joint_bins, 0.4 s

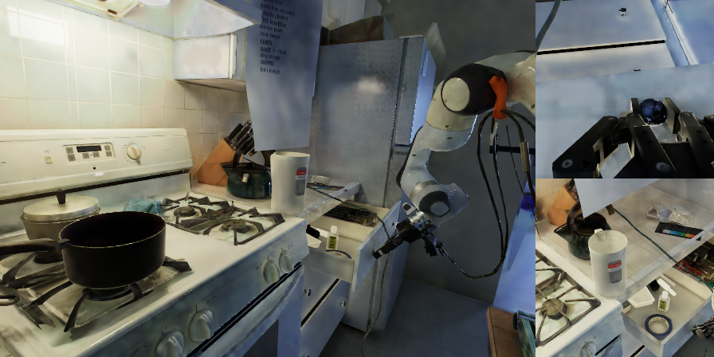R joints -23 42 -26 -118 100 134 -126, 454 -400 52, 62 10 -78, 0 99 13, 32. Camera 275 661 514, 52 -83 -21, -84 -55 7

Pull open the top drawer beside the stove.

120 121 121 111 125 120 112 0
